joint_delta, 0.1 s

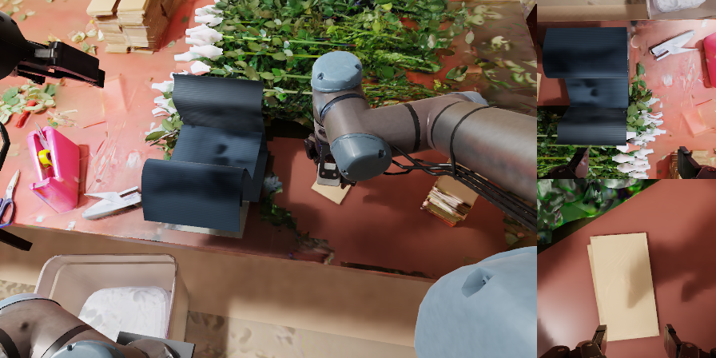R joints 108 -71 110 -126 -92 -127, 460 -18 62, -4 -5 -100, -55 -83 6, 60. L joints 72 -126 112 -103 -82 -14, 375 360 429, 48 -1 -88, 2 100 0, 87. Camera 71 2 757, 46 16 -87, 16 -98 -9

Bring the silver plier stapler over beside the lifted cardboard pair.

R496502509481506478527
